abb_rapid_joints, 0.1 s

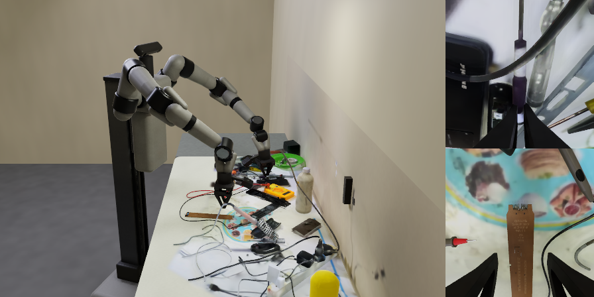R joints -72 33 -95 -69 116 48 19, 419 -199 65, 0 0 -100, 22 -98 0, 47. L joints -48 43 -64 -81 -45 -18 -60, 471 228 18, 10 10 -99, -61 79 2, 6. Camera 938 -1578 827, -34 88 -34, 93 36 0
T_ROB_R: MoveAbsJ [-72.2,32.6,-95.3,-69.0,116.3,48.0,19.3], vmax, fine, tool0;
T_ROB_R: g_MoveTo 46.7;
T_ROB_L: MoveAbsJ [-47.9,43.3,-64.3,-80.6,-45.1,-17.6,-59.6], vmax, fine, tool0;
T_ROB_L: g_MoveTo 5.6;

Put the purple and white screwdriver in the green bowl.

T_ROB_R: g_MoveTo 47.5;
T_ROB_L: MoveAbsJ [-49.9,44.7,-64.4,-82.4,-46.7,-15.3,-59.3], vmax, fine, tool0;
T_ROB_L: g_MoveTo 0.0;
